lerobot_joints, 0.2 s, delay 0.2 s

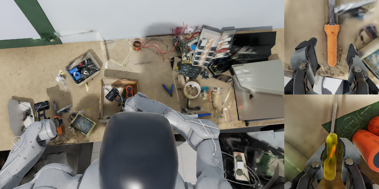R joints -29 -81 5 -76 -35 13 59, 403 90 38, 21 32 -92, 83 -56 0, 17. L joints 119 -34 -98 -116 27 36 -47, 287 439 59, 35 14 -93, 36 -93 0, 48. Camera 68 -15 1306, 31 1 -95, 7 -100 1
{"right_j1.pos": -29.0, "right_j2.pos": -80.6, "right_j3.pos": 5.2, "right_j4.pos": -76.2, "right_j5.pos": -34.8, "right_j6.pos": 13.0, "right_j7.pos": 59.2, "right_grip.pos": 14, "left_j1.pos": 118.9, "left_j2.pos": -34.5, "left_j3.pos": -97.5, "left_j4.pos": -116.4, "left_j5.pos": 26.5, "left_j6.pos": 36.2, "left_j7.pos": -47.2, "left_grip.pos": 40}

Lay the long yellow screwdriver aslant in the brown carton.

{"right_j1.pos": -29.6, "right_j2.pos": -81.2, "right_j3.pos": 4.8, "right_j4.pos": -74.6, "right_j5.pos": -35.1, "right_j6.pos": 12.2, "right_j7.pos": 58.2, "right_grip.pos": 27, "left_j1.pos": 118.9, "left_j2.pos": -34.5, "left_j3.pos": -97.5, "left_j4.pos": -116.4, "left_j5.pos": 26.5, "left_j6.pos": 36.2, "left_j7.pos": -47.2, "left_grip.pos": 40}
